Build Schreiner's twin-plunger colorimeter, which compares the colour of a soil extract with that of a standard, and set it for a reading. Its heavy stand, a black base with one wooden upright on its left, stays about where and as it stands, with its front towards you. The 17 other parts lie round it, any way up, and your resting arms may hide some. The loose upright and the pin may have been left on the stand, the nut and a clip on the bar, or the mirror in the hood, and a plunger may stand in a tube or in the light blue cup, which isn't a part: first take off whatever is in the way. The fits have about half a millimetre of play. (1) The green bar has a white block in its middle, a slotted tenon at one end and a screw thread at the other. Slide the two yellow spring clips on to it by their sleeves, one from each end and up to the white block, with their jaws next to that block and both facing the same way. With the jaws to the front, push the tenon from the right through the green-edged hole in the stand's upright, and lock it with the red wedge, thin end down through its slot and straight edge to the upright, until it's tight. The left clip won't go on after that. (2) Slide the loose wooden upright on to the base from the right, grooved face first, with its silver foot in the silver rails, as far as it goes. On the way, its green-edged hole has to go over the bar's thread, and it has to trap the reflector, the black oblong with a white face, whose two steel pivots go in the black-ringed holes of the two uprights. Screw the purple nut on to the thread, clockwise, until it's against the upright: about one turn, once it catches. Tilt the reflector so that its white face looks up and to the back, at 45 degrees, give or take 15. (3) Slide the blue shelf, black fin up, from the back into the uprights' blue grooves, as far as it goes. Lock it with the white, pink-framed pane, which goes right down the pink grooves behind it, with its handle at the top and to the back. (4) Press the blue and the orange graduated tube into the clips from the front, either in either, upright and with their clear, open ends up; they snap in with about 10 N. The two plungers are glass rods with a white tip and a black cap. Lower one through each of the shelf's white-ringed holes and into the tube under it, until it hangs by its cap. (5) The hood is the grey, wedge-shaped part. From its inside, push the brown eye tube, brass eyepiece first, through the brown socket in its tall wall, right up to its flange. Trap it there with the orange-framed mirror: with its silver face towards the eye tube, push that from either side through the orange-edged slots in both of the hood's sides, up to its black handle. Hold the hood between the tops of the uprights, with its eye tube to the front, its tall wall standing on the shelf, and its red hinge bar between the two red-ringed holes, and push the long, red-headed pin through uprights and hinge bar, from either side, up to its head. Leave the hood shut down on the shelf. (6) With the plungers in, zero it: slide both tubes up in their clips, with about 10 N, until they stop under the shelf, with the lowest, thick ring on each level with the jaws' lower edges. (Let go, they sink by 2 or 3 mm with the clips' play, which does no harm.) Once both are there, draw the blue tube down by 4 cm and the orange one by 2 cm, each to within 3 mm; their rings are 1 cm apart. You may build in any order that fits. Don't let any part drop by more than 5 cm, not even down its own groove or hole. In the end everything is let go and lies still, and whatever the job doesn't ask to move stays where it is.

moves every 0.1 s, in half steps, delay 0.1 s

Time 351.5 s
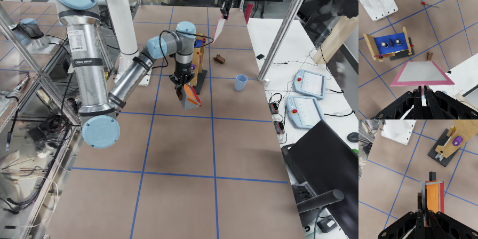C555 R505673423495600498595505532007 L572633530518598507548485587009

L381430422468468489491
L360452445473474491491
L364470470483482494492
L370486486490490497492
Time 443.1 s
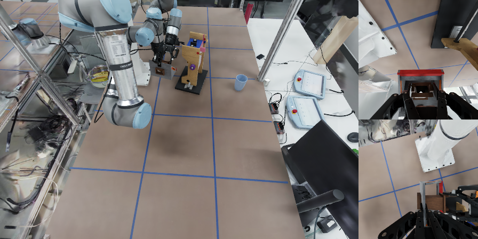C555 R472686485501600504532496595007 L480697505478570432595500470060

L494502490
L494502490
L494502490
L494502490
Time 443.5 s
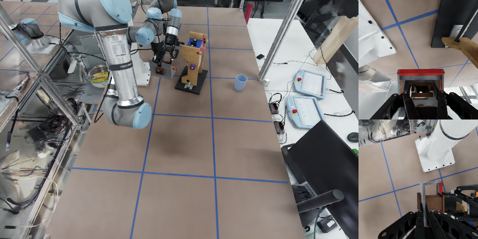C555 R472686485501600504532496595007 L480697504478570432595500470060

L494502490
L494502490
L494502491
L495502493
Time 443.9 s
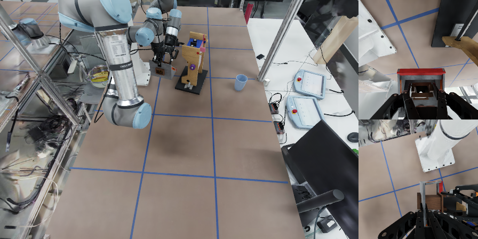C555 R472686485501600504532496595007 L480697503478570432595501470060

L496500495
L496500495
L500500500
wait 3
L501500504
L504500509
L504500509
L503500507
L502500506
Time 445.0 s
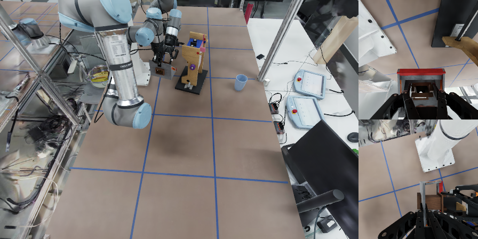C555 R472686485501600504532496595007 L480697503478570432595501470060

hold
hold
hold
hold
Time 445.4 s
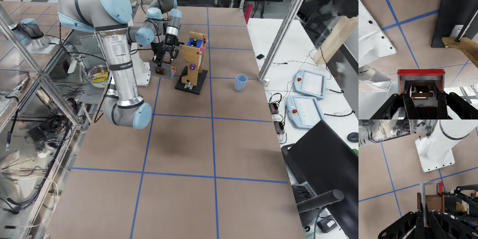C555 R472686485501600504532496595007 L480697504478570432595501470060

hold
L497500497
L496500495
L495502493
L495502493
L494502491
L494502491
L494502491
L494500490
L494500491
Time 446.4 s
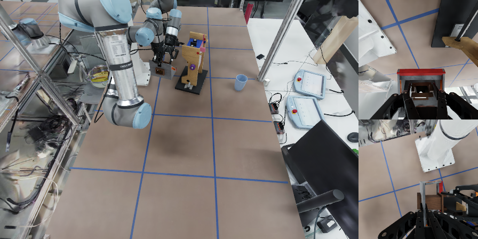C555 R472686485501600504532496595007 L480697503478570432595501470060

L495500493
L496502495
hold
L500500500
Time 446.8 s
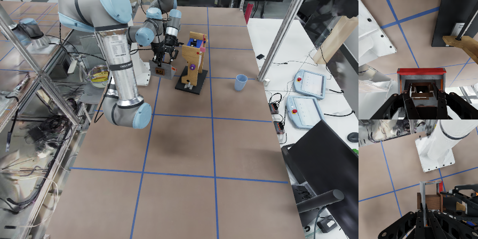C555 R472686485501600504532496595008 L479697502478570432595501469060

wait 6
L500502500
L502500499
hold
hold
L502498499
hold
L500498500
hold
L498500501
L498502501
L497502499
L499504496
L500504496
L500502494
L502500493
L500498494
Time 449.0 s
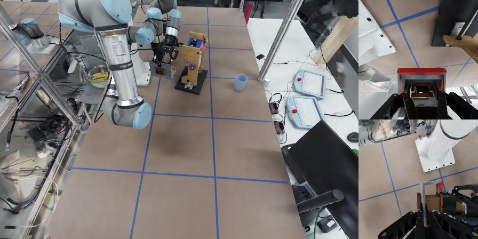C555 R472686485501600504532496595007 L479697502478570432595501469060

L499496496
L497496497
L495496498
L494498500
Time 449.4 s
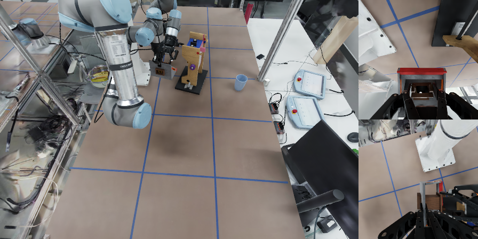C555 R472686484501600503532496595008 L479697502478570433595501469060

L493498498
L494502500
L496504500
L496506500
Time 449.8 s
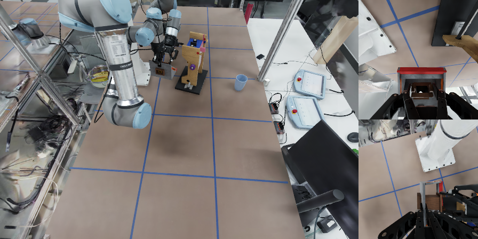C555 R472686484501600504532496595007 L479697502478570432595501470060

L497506499
L499506498
L500506500
L497502499
L497498499
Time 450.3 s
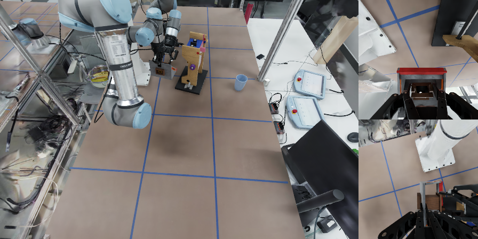C555 R472686485501600504532496595007 L479697501478570432595501470060

hold
hold
hold
hold
L500500500
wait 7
L502500506
L504500509
L504500509
L504500509
